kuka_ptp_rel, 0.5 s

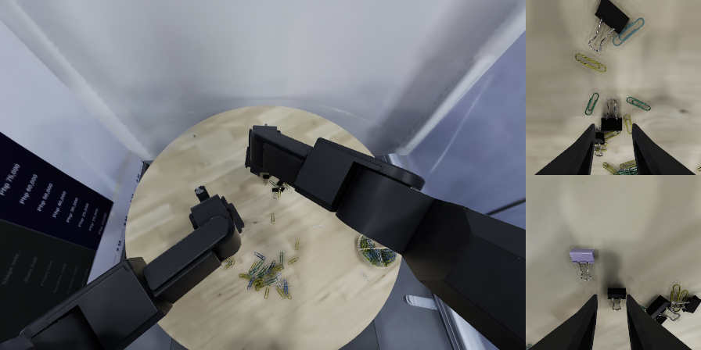R joints -42 -8 66 -41 -58 -47 63, 568 29 24, -2 1 -100, -6 -100 0, 28. L joints 8 -17 -51 97 28 82 -77, 377 132 42, 3 0 -100, 52 -85 1, 36. Torso joints 168. Base. Camera 218 25 645, 49 1 -87, 1 -100 -1

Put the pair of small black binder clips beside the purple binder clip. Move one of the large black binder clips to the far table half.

R: PTP_REL {A1 -3.05, A2 12.50, A3 9.31, A4 -18.26, A5 2.12, A6 17.37, A7 9.73}
R: GRIP(28.7)
L: PTP_REL {A1 -0.07, A2 0.05, A3 0.00, A4 -0.21, A5 1.60, A6 0.54, A7 1.36}
L: GRIP(37.4)
